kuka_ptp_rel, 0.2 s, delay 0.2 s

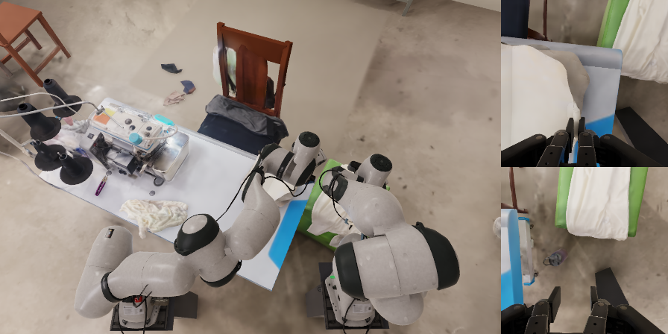R joints -35 -27 42 -173 39 146 -6, 293 -410 114, 1 4 -100, -42 -91 -4, 39. L joints 82 -67 -117 -77 -60 110 -13, 391 -221 98, 1 -1 -100, -33 -94 1, 9. Camera -145 -40 1288, 46 1 -89, -1 -100 -2

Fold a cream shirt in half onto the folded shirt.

R: PTP_REL {A1 -0.50, A2 -0.12, A3 0.62, A4 0.08, A5 0.41, A6 -0.13, A7 -0.25}
R: GRIP(38.0)
L: PTP_REL {A1 0.19, A2 -0.13, A3 -0.03, A4 0.19, A5 -0.19, A6 -0.47, A7 -0.08}
L: GRIP(37.7)
